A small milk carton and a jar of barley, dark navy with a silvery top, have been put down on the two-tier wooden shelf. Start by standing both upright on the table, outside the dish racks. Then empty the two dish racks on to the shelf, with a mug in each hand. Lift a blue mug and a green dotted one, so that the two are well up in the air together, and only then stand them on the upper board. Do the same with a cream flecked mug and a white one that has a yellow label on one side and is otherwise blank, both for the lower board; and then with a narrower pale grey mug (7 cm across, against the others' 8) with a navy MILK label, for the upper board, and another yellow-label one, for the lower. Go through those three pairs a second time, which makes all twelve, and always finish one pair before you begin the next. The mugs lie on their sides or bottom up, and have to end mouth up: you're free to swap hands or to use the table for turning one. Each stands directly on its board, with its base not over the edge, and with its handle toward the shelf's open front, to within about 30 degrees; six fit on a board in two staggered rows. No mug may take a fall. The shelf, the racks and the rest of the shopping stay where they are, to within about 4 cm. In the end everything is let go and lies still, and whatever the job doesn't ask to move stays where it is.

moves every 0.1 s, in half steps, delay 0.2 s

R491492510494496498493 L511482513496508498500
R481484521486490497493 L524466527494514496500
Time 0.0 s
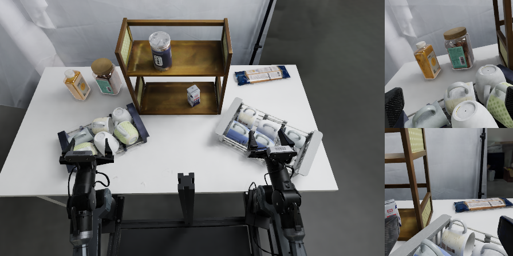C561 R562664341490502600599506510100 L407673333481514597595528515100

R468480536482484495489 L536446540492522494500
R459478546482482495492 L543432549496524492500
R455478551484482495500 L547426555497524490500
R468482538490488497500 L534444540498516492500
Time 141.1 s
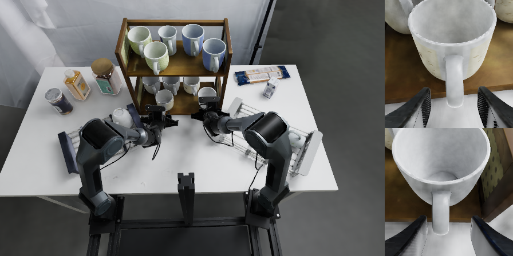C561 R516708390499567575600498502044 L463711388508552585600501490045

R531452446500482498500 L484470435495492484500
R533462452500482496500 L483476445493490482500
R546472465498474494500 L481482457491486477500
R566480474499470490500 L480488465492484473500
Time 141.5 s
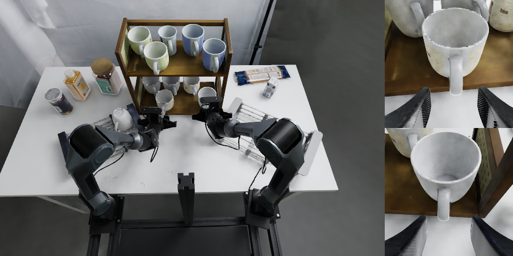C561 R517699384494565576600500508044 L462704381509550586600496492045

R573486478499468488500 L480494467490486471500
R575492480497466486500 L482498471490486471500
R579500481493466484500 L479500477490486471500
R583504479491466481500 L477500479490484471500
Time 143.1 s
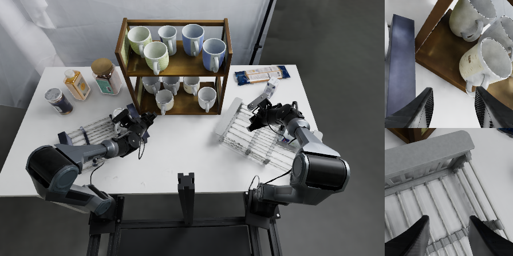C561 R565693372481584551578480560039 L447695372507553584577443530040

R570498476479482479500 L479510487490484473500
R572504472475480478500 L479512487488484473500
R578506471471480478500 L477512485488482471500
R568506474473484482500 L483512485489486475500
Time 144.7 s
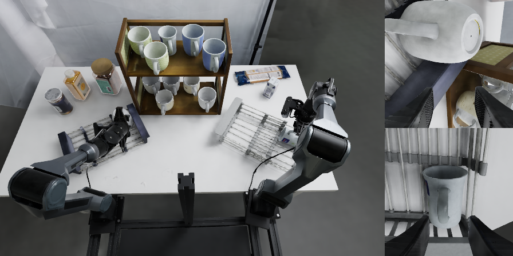C561 R605692361509600505544492589039 L428697367502564577498423564040

R500510494 L481522479482472461500
R500508496 L481520477482472461500
R500504498 L483520477482472461500
L483518479484470461500
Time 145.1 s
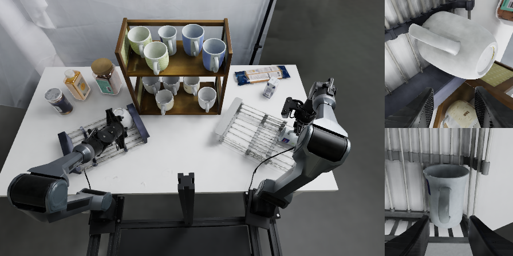C561 R605693360508600503544493590039 L423698365503568574471430565040

L485518479484470459500
L487516481484468459500
L489516481484468459500
L489514483484468459500
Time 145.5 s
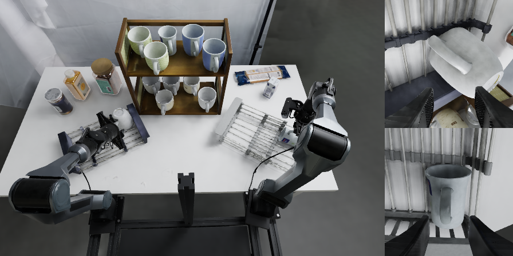C561 R605693360508600502544494590039 L419700362503572569447442562040

L489512485484470461500
L491512487484470463500
L493512490486470463500
L492516492484470461500
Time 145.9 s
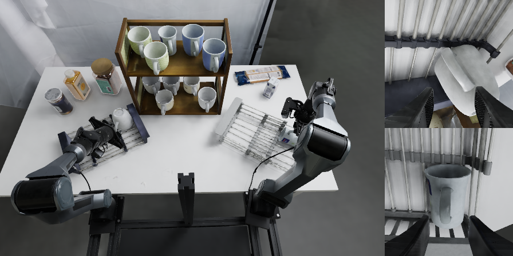C561 R605693360508600502544494590039 L415702360505576565425460552040

L494520494484472463500
L500516498488480471500
L504516498490480471500
L504518500488480471500
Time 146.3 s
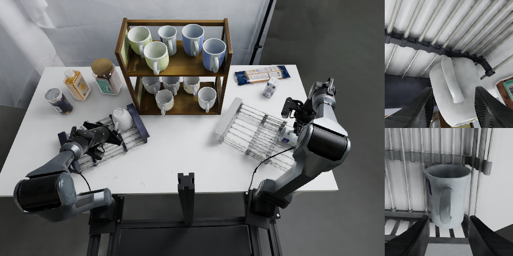C561 R605693360508600502544494590039 L412703359506578562411476539040

L504516502488480471500
L506516504490482473500
L508518504489482475500
L510514503491490481500
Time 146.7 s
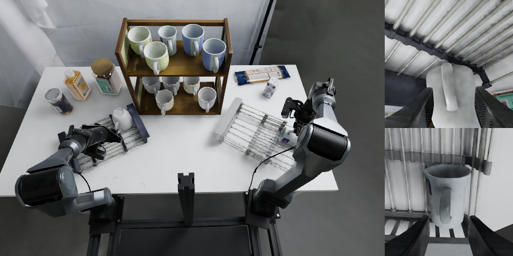C561 R605693360508600502544494590039 L410705359508580559405489528040

L510510501495494486500
L512506501497500490500
L512506501496502492500
L512508499496502494500
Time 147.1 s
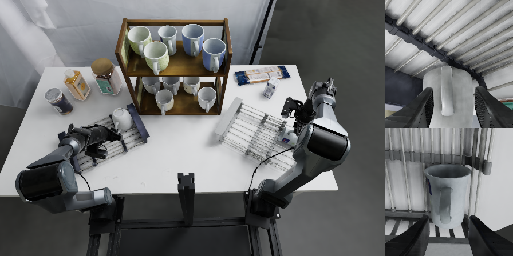C561 R605693360508600502544494590039 L410706360509581558402496522040

L512506499496502494500
L510504499496502496500
L506502500
hold
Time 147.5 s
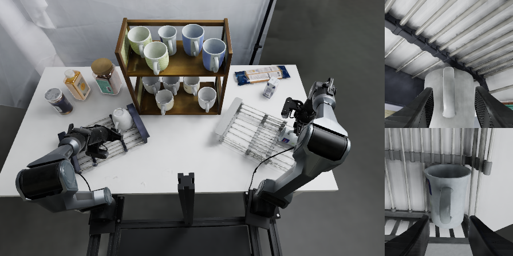C561 R605693360508600502544494590039 L411707359511581557402498521040

hold
hold
hold
R500518496504500498500 L504514508494502502500
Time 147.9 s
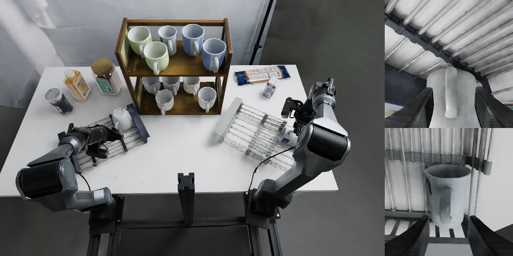C561 R605693360508600502544494590039 L411707360512582557402499522040

R498538494508500496500 L509530519490502503500
R500550496510500497500 L511538525488500503500
R504550502512502495500 L506538526490500505500
R506538504510502495500 L501530524496498506500
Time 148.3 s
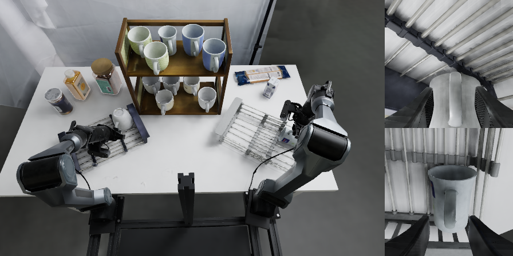C561 R605697359508600502544494590039 L413710361513584552403501524040

R506532504506502496500 L499522520
R504520504 L497512514
R502512502 L495504510
R500506500502502500460 L494500508502498502460
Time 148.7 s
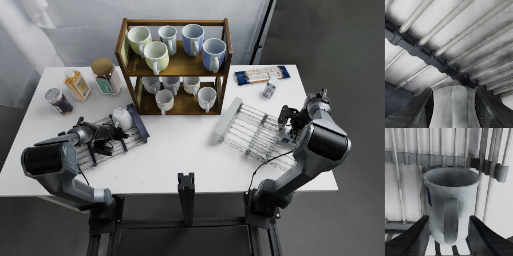C561 R605703359510599507543490590039 L414716363513587548403501524040

R500506500502502500460 L496498506502498502460
R500506500500502500476 L496498504502498502475
R498506500500502500487 L496498504502498502488
R498506500500502500487 L496498502502498502488
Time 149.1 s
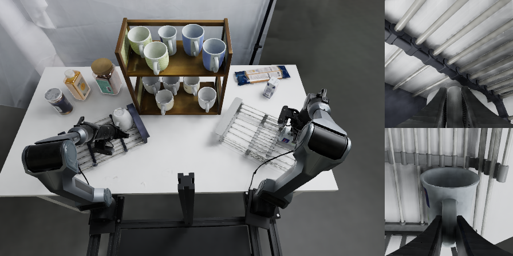C561 R606703359510599507543489589013 L414716364512586549403500524013

R498504500500502500487 L496498502502498502488
R498486500502500502490 L494486500504496502490
R498468502 L494472498504496502490
R492440502506500504490 L490446497510494499490
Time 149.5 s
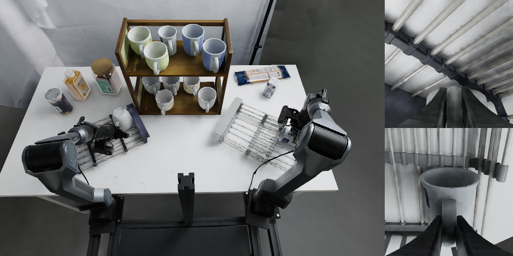C561 R606703359510599507544489589013 L414716364512586549403500523013

R488410503510502505490 L490422497514496497490
R475378519520500505490 L494390500518504493490
R464362532526498504490 L494368504521510491490
R457364554532496502490 L500354506521518491490
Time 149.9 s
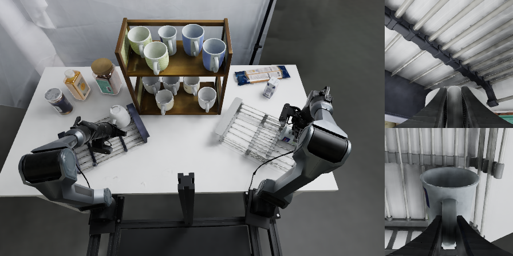C561 R605697359508599507545490589013 L412709364510584553402499521013

R450370569538494500490 L508352506517524491490
R451376581540494500490 L512372503512524493490
R453380589542494500490 L514394499508522494490
R464404570532496500490 L510434497506514498490
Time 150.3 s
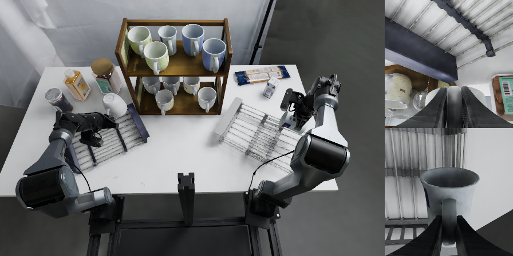C561 R599680367507598521543478587013 L413688365521578559405503530013

R473428546524496499490 L504462496504506500490
R482450527516498501490 L500476498
R485460521512498501490 L498480500
R485460521512498501490 L498478502
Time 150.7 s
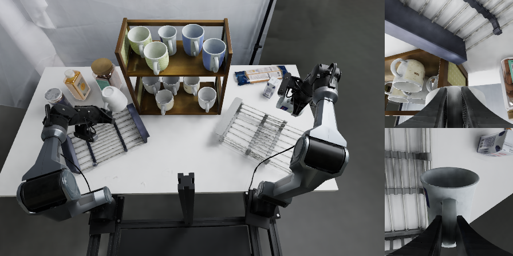C561 R595669376508594534541466585013 L414680365527577558407505537013

R485460521512498501490 L500478502
R487462521512498501490 L500482502
R489466517512500501490 L500488500
R489468513510500503490 L500496500
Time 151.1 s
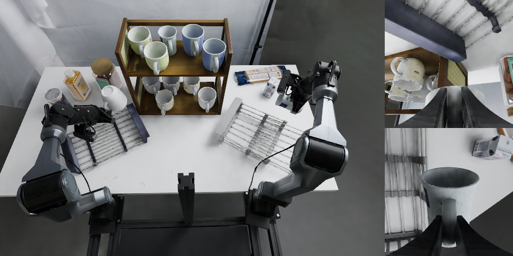C561 R594667378507593536541465584013 L414679365526577559407504537013

R491470512510500503490
R491470512510498501490
R491472510510498501490
R491472510508498500490
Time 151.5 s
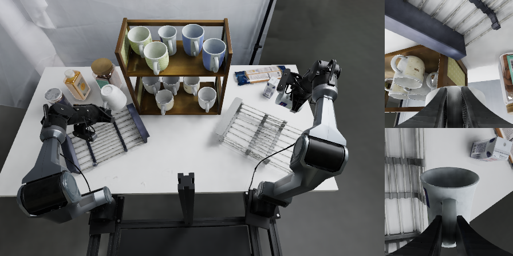C561 R594667379507593536541464584013 L414678365526576559407503537013

R494474508508498500490
R496480506506498500490
R496488502
R498492498
